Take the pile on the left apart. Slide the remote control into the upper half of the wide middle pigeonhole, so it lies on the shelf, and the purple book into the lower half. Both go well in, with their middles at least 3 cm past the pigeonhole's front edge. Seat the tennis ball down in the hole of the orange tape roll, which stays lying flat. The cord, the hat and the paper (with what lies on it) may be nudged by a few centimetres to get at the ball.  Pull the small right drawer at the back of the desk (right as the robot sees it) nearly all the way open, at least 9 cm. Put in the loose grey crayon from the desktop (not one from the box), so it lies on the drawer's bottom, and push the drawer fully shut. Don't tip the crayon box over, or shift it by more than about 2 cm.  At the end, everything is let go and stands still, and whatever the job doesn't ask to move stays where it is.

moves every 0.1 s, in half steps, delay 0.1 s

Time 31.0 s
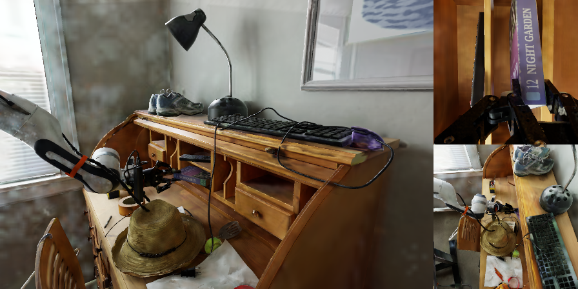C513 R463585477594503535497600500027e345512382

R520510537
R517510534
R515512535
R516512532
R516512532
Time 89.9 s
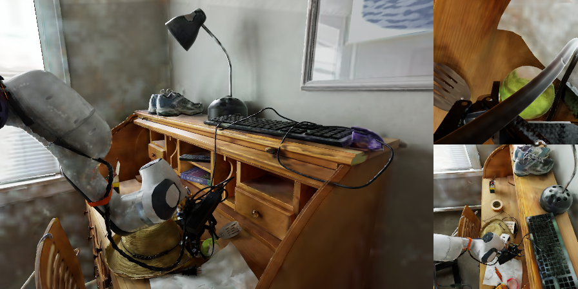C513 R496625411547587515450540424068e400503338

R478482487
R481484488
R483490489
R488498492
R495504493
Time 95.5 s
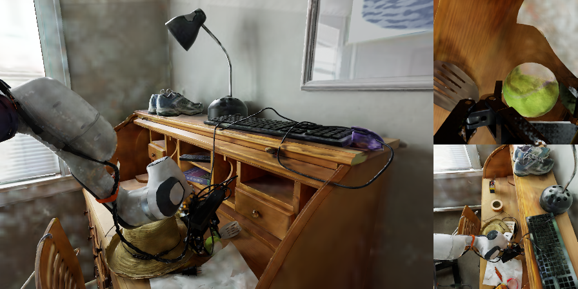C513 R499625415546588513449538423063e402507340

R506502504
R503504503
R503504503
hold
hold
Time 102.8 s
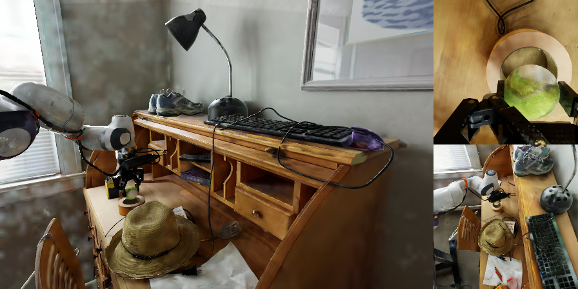C513 R404613487503600503441504420059e373516373

R507492495496504495490
R506492498497504497490
R504494499
R504498499
R502500499
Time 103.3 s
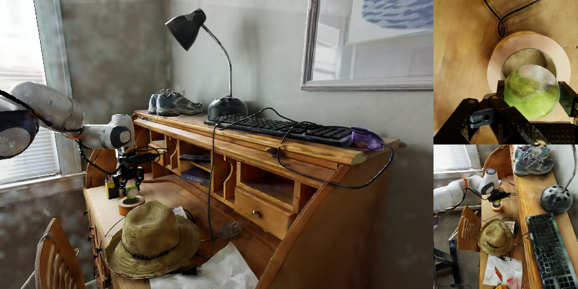C513 R405611487504600501440504420059e373516373

hold
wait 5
R501520497
R500542496
R500558496
R501568497
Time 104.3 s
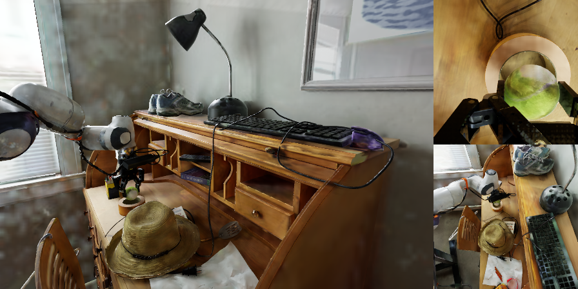C513 R405614486504600500439503421059e373517374

R503550503
R505530507
R504508509505498496490
R504506509505498496490
R504508509505498496517
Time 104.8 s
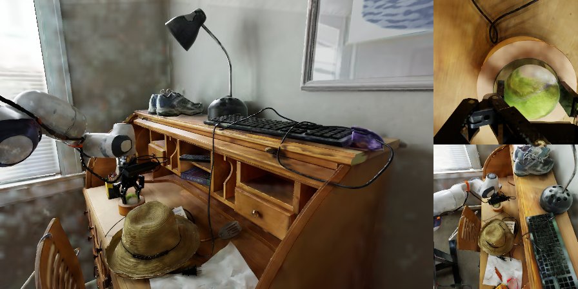C513 R404621485503600500439502421059e373520374

R503510507503498497517
R501510504503500497517
R501508502501500497510
hold
hold
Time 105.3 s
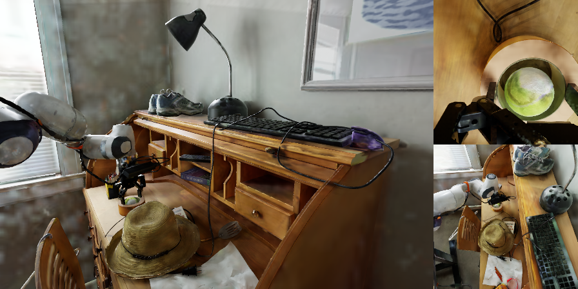C513 R405622486504600501439503420076e373521374

R500480496
R499460492
R497428486
R494398479
R488380468
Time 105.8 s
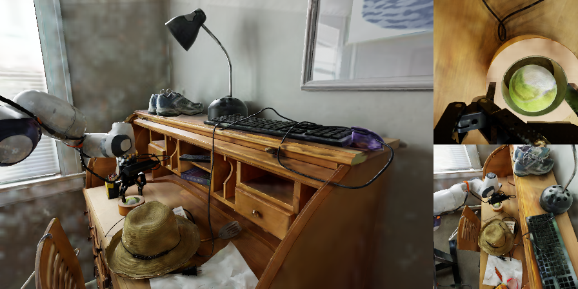C513 R405618487506600503439506421076e373519374

R481374456
R479390450494500507500
R477410449494500507500
R478444453495500508500
R478470457493500509500
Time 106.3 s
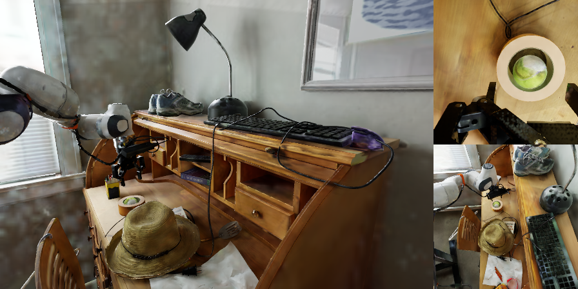C513 R406599487508600504439509421076e372508371

R479488461493500509500
R478492465495500508500
R480492469495500508500
R481488471496500508500
R484488474496500506500
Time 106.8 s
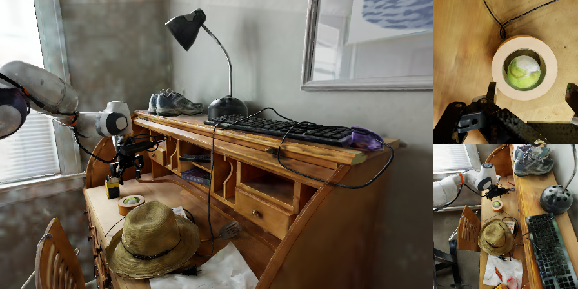C513 R405598485507600503439507421076e372505369

R487490477
R490496485
R493502494
R497506499
R501506504
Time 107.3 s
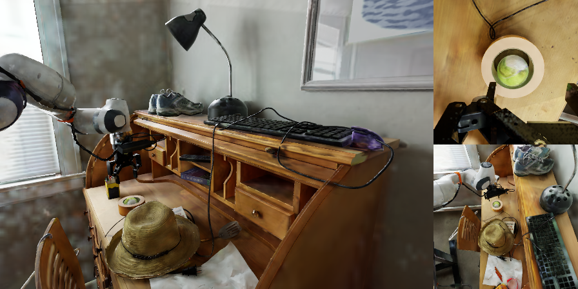C513 R403596481505600501439504421076e373501367

R504504505
R505502507
R505502507
R505502507
R503502507
R503502507
R503502507
R503502507
R503502507
R503502507
R502502506
R502504506
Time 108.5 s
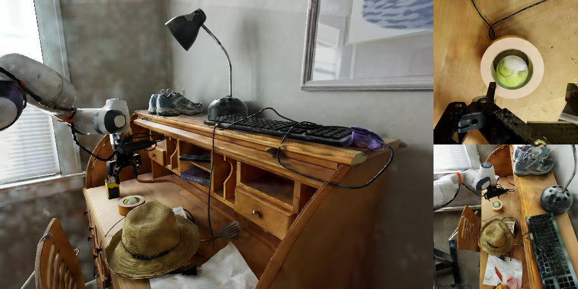C513 R403596481505600501439504421076e373501367

R500504504
R500502504
hold
hold
hold
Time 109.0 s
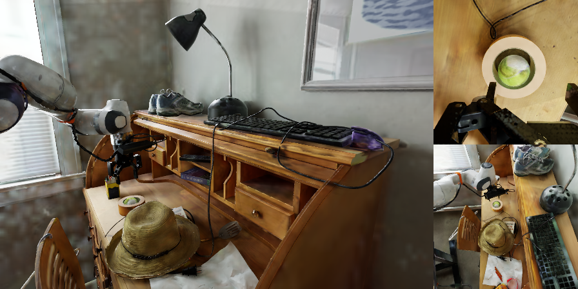C513 R403597482505600502439504421076e373502368

done
